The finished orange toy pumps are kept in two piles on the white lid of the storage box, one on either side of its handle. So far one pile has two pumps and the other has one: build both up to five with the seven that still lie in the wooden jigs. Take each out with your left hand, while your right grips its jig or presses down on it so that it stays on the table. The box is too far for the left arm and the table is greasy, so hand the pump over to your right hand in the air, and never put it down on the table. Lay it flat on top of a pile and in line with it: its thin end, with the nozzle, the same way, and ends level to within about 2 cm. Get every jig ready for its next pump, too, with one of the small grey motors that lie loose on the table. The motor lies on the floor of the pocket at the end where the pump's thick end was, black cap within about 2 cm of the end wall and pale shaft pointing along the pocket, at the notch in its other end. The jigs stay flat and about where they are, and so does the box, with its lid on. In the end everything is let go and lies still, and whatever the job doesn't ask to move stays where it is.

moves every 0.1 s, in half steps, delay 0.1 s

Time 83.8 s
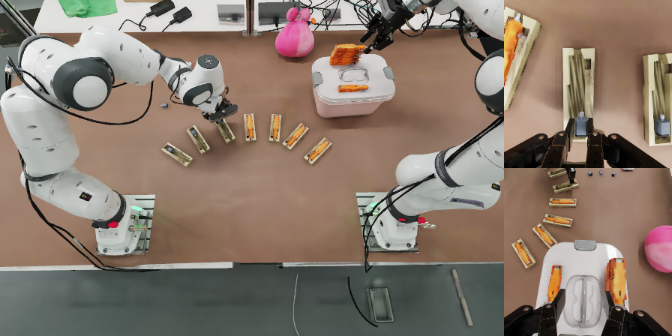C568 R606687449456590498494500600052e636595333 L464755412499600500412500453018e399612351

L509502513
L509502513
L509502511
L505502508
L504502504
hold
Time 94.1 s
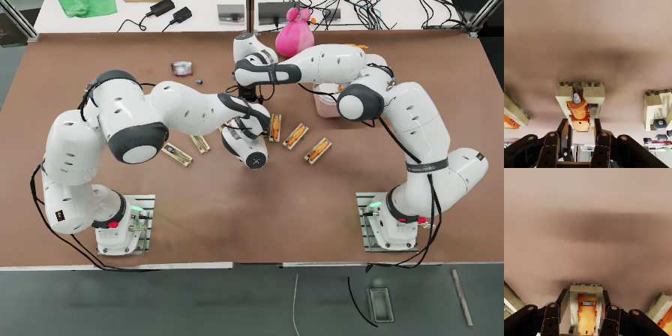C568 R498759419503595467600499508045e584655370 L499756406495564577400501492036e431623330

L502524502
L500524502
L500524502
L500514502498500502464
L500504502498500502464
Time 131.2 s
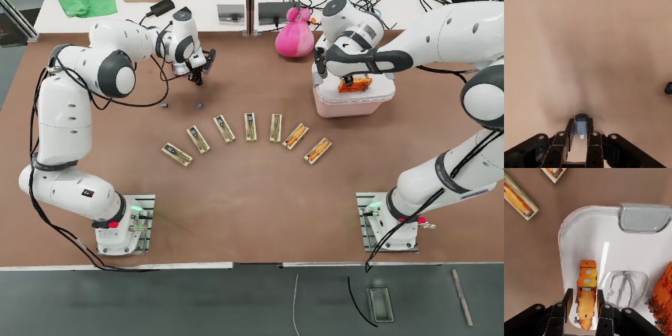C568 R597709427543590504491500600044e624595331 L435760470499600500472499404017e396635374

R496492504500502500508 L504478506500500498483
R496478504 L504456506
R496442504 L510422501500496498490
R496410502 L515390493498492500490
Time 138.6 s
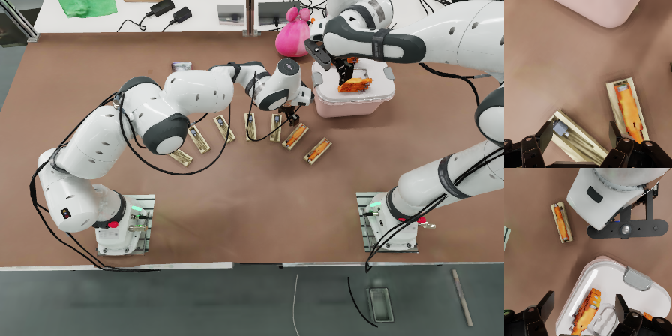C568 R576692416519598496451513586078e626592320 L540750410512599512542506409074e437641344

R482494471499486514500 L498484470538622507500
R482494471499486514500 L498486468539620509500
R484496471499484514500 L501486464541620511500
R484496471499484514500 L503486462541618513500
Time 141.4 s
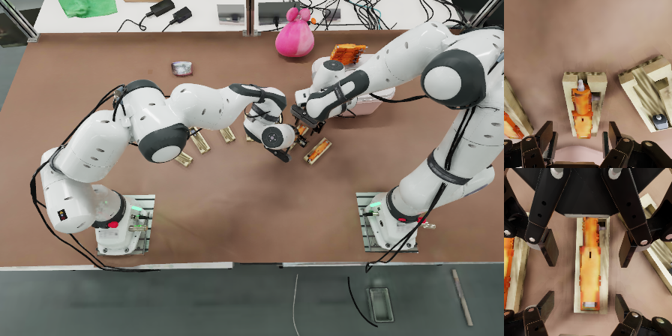C568 R560760402490599489425500566078e615606351 L552755394540579547424500565074e439638337

L499502490
L496502494
L494502496
L494500498
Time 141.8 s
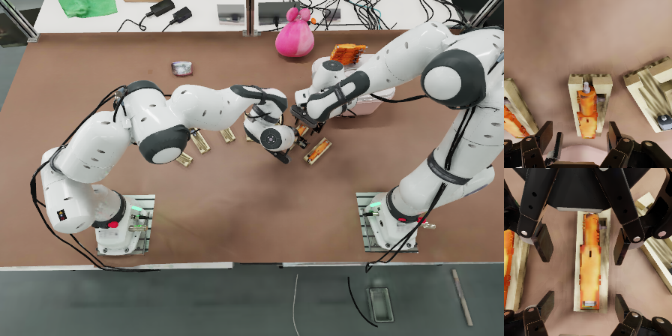C568 R560760402491599490425500566078e615606351 L553756393541578546425501566074e439639337

L494500498
L494500498
L496498500
L496498500
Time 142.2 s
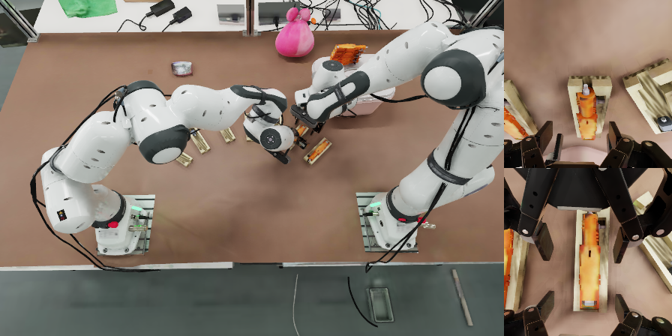C568 R560760402491599490425500566078e615606351 L552756392541579546425501566074e439638337

L498496500
L498496500
L498496500
L498496500
L498496500
L498496500
L498496500
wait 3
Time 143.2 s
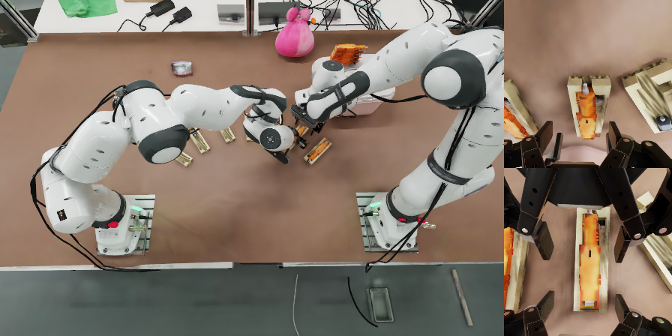C568 R560760402491599490425500566078e615606351 L552755392541579546425501566074e439638337

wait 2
R493496508
R487496513500498500500
R487496513 L498500504
R489496511 L497500508
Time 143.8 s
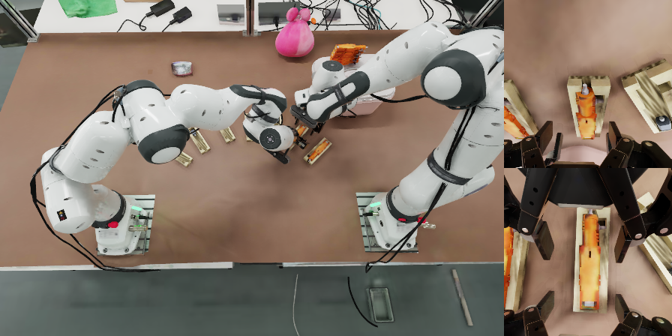C568 R559760402491599490424500565078e615606351 L552755392541579546425501566074e439638337

R491498507498500500460 L495500512
R494500506498500500460 L493498513498498500500
R494500506498500500460 L495498512
R494500506498500500460 L497498510
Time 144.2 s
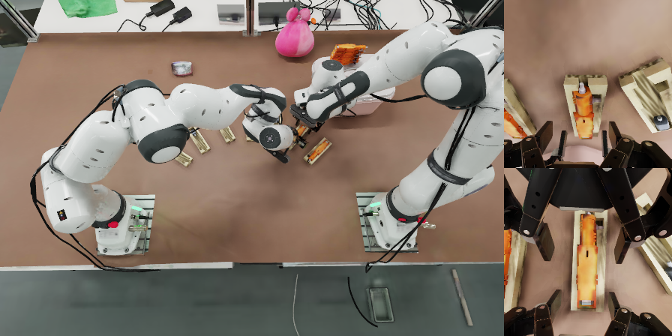C568 R559760403491599490424499565048e615606350 L551755394541579547424501565074e439638337

R496502504498500500460 L498500504
R496502502498500500460 L500500498
R498504502498500500460
R498504502498500500460
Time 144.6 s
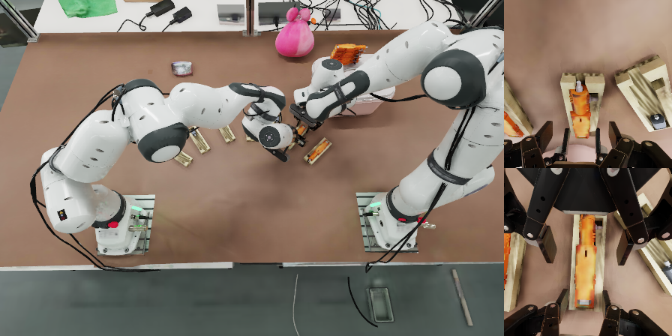C568 R559759403491599490424500565045e615606351 L551755395541579547424501565074e438638338

R498504500
R498506500
R498506500
R498504500
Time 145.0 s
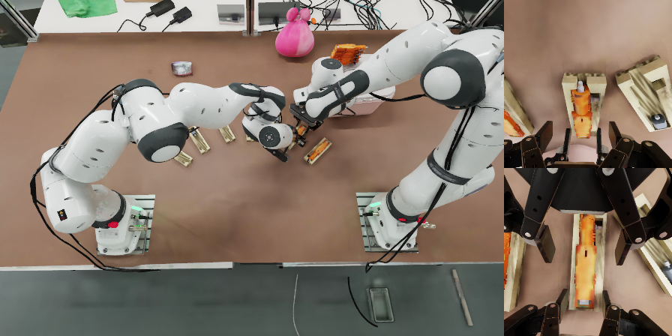C568 R558760403491599489424500565045e615606351 L551755394541579546424501565074e438638338

hold
hold
hold
hold
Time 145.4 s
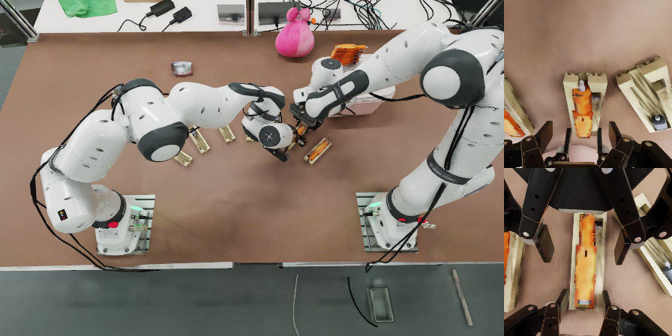C568 R558760403491599489424500565045e615606351 L551755394541579546424501565074e438638338

hold
hold
L500500502502502500462
L498500502502504500462
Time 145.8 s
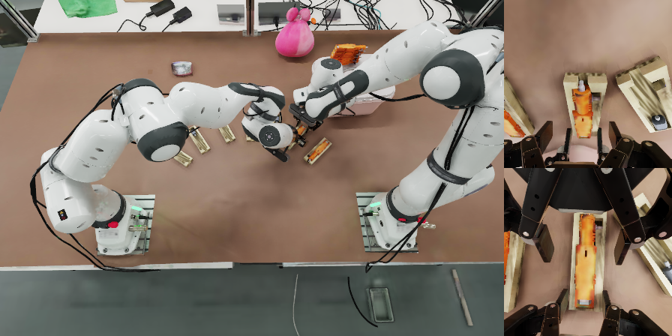C568 R558760403491599489424500565045e615606351 L551755394541579546424501565074e438638338

L498504502502502500463
L498508504502502500479
L500510506502502500494
L500510506
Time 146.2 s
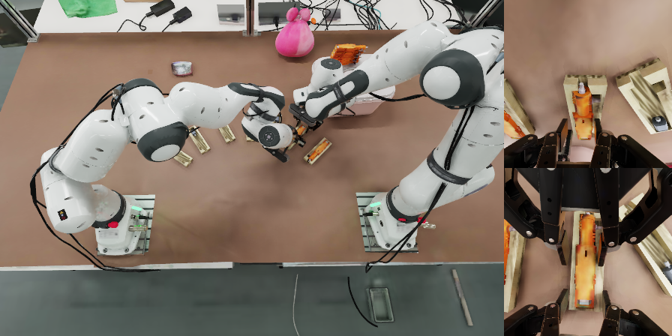C568 R558760403491599489424500565045e615606351 L551756394541579545425501566037e438638338

L502512506
L502514506
L504516506
L504518506
L504520506
L504522506
L504522506
L504522506
L504514506502500500464
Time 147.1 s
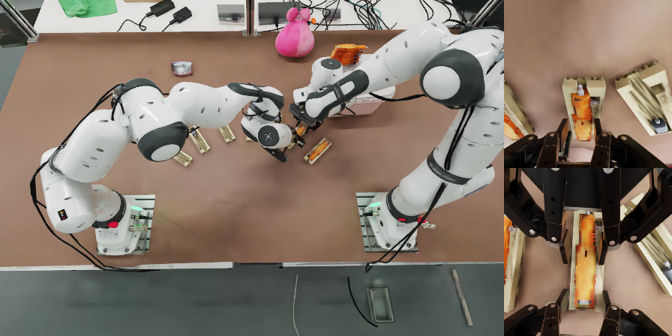C568 R558760403491599489424500565045e615606351 L550756393541580545425502566036e438638338

L504504506502500500464
L504506506502500500465
L504504504502500500477
L504494504502500500477
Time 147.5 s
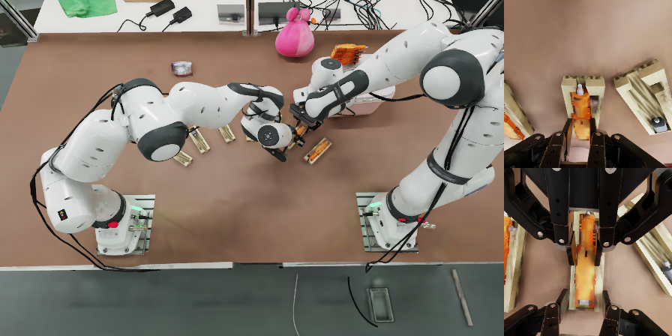C568 R558760403491599489424500565045e615606351 L550756394541579545425502566024e438637338

L504484504502500500477
L504460504
L504436504
L502440504
L498454502
L496474500
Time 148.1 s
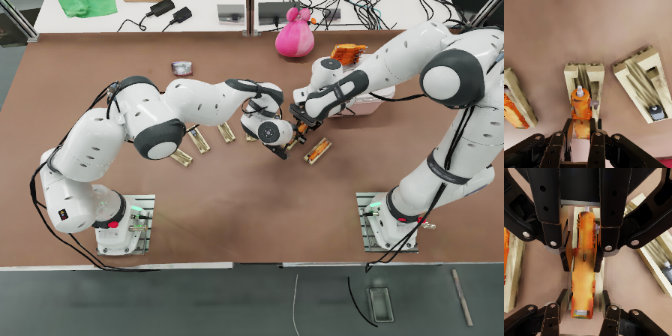C568 R558760403491599490424500565045e615606351 L552749395543579545426502567024e437635338

L492494497
R500502500500500500516 L492500497
R500502500500500500516 L494498498
R500502500500500500516 L498486500
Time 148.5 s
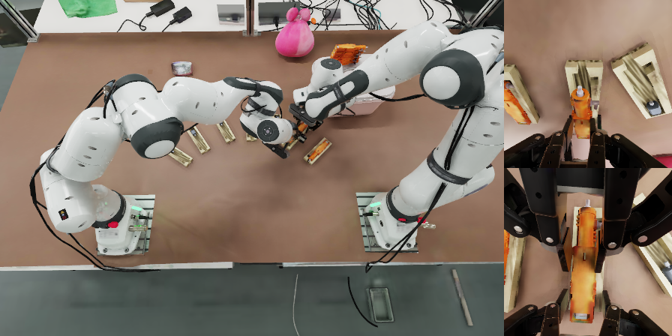C568 R558760403491599489424500565049e614606351 L551749394542579545426502567024e436634338

R500500500500500500511 L500476500
R500484502 L500460502
R500466504 L498446504
R496430496 L494444504
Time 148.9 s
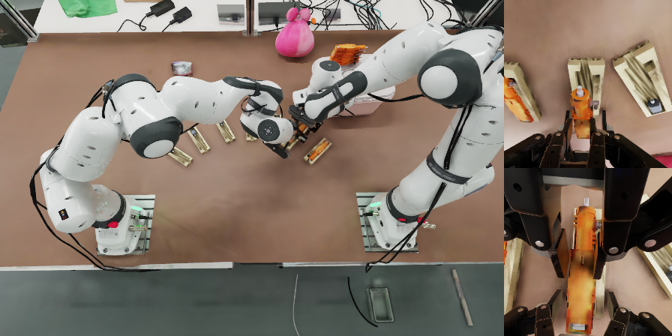C568 R558761403491599489424500565060e614606351 L552746394543579545426502567024e435632338

R495398486 L490446501
R498380478 L488460499
R502372474 L488474499
R512402477 L490486499
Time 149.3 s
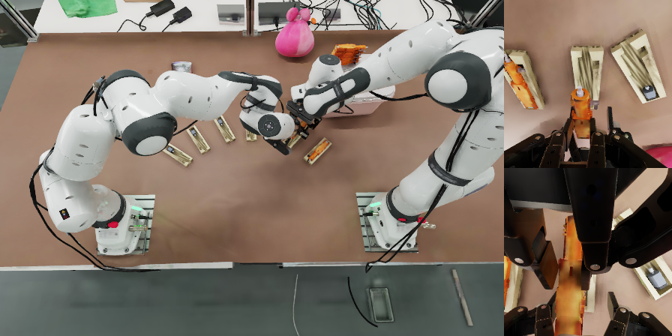C568 R554750402490599489424499565060e615603346 L552740394543578545426502567024e433629338

R522436480 L492494499
R525468482 L494496500
R527488484 L494496502
R523492486 L496494502
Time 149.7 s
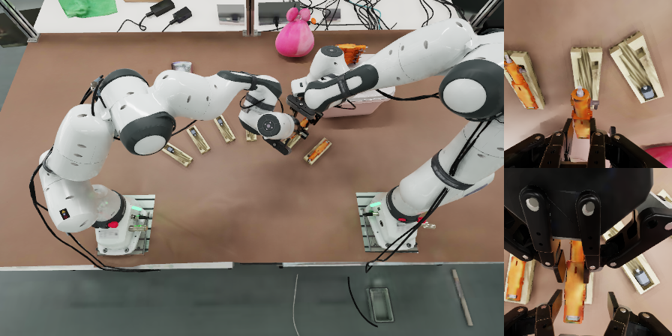C568 R554745401490599490424499565060e617599340 L551740394542579545426502567024e432629338

R521488490 L496494502
R519486491 L498492502
R519486493 L498494502
R519486493
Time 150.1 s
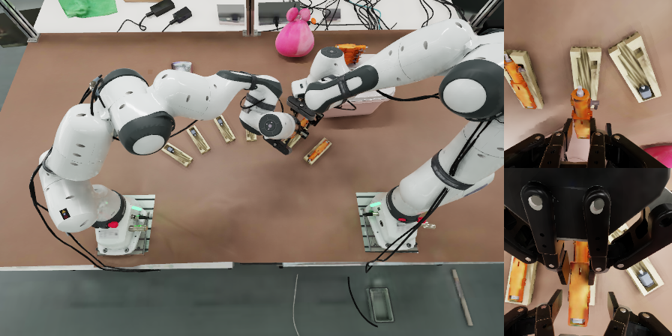C568 R554745401491599489424500565060e617599340 L551739394541579546425501566024e432628338

R517486493
R515484493
R511486493
R504488494
